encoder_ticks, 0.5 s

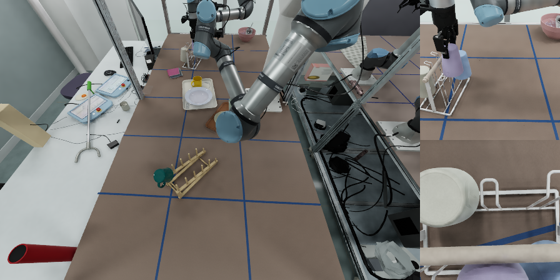R joints 70 -75 99 -95 131 43, 571 -541 216, -1 1 -100, -26 -97 0, 62. L joints -53 -128 -113 -129 -142 -8, 414 36 483, -2 -77 -64, -100 2 0, 88. Camera 377 1048 914, 2 -57 -82, -100 -3 -1
2845,1192,3179,969,3542,2537,62,1446,587,758,579,435,1961,88

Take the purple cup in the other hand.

2898,1221,3240,835,3558,2470,23,1446,587,758,579,435,1961,88
